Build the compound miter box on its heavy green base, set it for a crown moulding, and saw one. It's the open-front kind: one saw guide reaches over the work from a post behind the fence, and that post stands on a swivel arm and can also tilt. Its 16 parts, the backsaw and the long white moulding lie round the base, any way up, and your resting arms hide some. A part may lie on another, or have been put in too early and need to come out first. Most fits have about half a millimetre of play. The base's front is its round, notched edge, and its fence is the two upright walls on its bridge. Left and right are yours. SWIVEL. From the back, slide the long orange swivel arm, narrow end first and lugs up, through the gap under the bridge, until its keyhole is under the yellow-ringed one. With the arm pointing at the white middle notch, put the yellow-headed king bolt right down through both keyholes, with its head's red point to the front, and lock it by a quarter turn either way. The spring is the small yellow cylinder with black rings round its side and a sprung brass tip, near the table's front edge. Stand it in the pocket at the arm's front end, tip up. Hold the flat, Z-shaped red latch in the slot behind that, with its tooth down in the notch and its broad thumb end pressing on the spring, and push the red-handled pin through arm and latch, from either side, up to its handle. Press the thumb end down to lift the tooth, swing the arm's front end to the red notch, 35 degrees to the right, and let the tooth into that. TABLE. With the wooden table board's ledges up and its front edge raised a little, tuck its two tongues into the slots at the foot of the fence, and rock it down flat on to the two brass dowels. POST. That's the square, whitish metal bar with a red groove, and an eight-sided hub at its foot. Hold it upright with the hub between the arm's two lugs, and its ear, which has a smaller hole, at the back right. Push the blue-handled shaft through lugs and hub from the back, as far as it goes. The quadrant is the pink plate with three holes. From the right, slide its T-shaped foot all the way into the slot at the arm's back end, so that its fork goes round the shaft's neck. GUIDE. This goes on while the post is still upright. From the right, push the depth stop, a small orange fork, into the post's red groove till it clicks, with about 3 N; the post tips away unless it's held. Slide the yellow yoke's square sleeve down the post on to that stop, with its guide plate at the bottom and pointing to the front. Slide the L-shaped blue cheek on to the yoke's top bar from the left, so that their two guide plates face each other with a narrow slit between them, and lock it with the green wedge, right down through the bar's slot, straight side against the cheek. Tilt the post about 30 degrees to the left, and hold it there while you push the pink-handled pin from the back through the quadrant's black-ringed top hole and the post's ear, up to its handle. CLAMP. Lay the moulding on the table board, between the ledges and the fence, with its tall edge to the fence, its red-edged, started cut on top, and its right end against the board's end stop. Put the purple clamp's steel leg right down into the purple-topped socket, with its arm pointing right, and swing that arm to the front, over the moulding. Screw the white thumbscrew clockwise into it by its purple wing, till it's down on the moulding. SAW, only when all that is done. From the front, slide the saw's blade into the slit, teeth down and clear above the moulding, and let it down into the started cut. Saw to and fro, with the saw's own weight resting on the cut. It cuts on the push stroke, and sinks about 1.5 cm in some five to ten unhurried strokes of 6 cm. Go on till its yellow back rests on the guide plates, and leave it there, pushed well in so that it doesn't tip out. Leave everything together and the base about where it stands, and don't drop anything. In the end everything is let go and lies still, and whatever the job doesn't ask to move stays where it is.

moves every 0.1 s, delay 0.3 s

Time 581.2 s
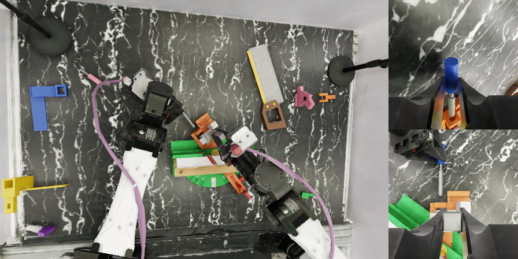C601 R539651235447548570580501560018 L516678259529585545566448554016

R498498501
R499498501
R499498501
hold
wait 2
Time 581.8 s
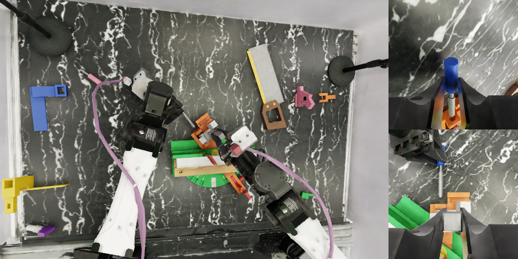C601 R539651235447548570580501560018 L516678259529585545566448554016

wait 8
R500500501
R500501501
hold
R501501500
R501501499
R500501499
R500502499
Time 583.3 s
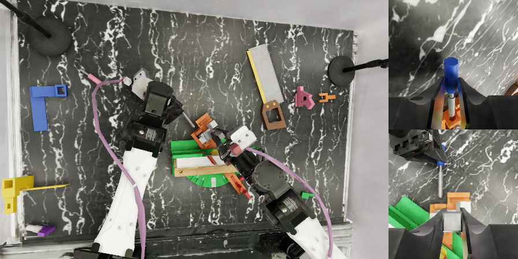C601 R539651235447548570580501560018 L516678259529585545566448554016

R499503499
R499504499
R500505500
R501505499
R502505499
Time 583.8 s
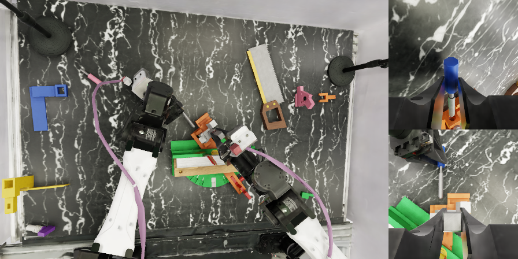C601 R538651235447547570580501560018 L516678259529585545566448554016

R502505499
R502505499
R502505499
R502505499
R502505499
R502505499
R502505499
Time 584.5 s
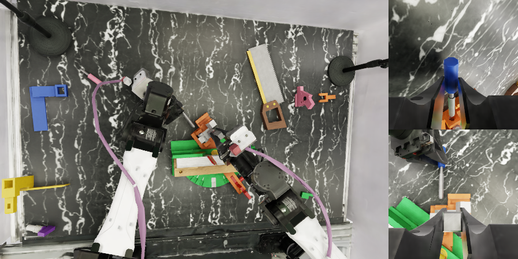C601 R538651236446547570580501560018 L516678259529585545566448554016

R502505499
R502505498
R502505498
R502505498
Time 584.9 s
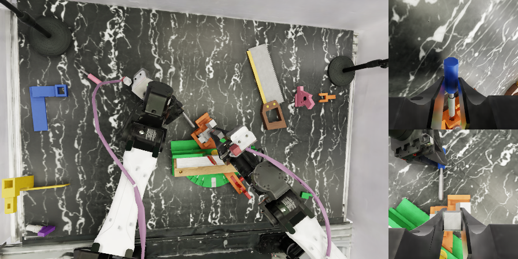C601 R538651236446546571580501560018 L516678259529585545566448554016

R502505498
R502504498
R502503498499500500490
R502501497
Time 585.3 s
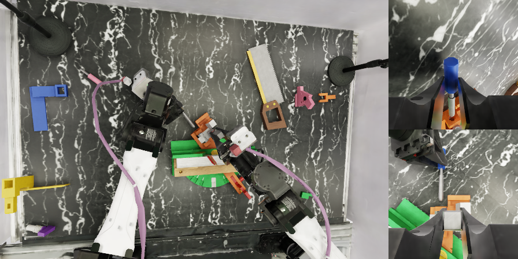C601 R538651236446546571580501560018 L516678259529585545566448554016

R502499497500500501490
R502495498501501501490
R502493499
R502492499
R500492499
R499492499
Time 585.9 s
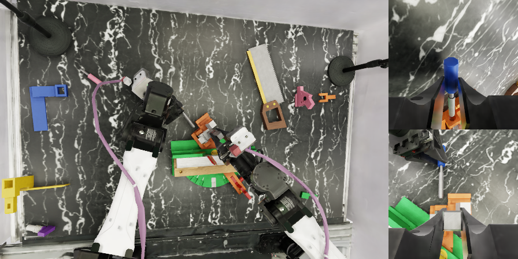C601 R539653235446546571580501560018 L516678259529585545566448554016

R499492500
R498492502
R499493502
R500493502
R501493501
R502493501
R501494500
R500494499
R499494499
R498494500
R498495501
R499495502
R500495502
R501495502
R500496501
R500496500
R499496500
R500496501
R500496501
R500496501
R500495501
